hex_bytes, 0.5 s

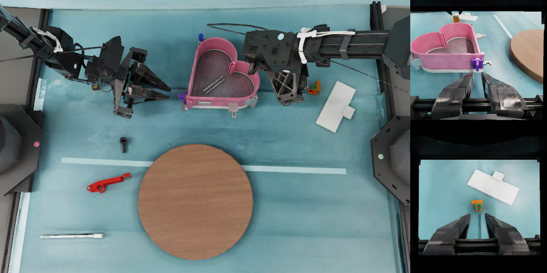R 263 757 352, 71 71 0, -2 1 -100, 27. L -58 766 320, 95 25 -17, -18 0 -98, 14. Camera 815, 4 96 27, 100 -4 0

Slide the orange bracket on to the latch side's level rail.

7FC80280780080080097C800800800800800800CC4
